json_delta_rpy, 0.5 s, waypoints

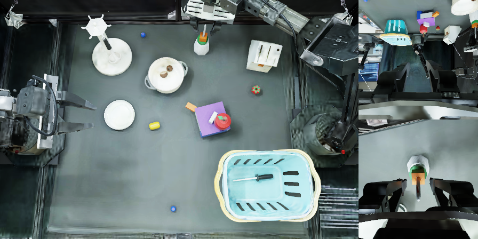R 323 -83 109, 0 0 -100, -19 -98 0, 35. L 5 199 290, 0 -89 -45, 100 0 0, 31. Camera -120 0 850, 21 0 -98, 0 -100 0

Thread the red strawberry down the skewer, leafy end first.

{"right": {"position": {"x": -4.8, "y": -0.8, "z": 62.2}, "rotation": {"roll": 0.1, "pitch": 0.2, "yaw": 0.1}}, "left": {"position": {"x": 0.2, "y": -0.9, "z": -0.1}, "rotation": {"roll": -0.3, "pitch": 0.4, "yaw": -0.3}}}
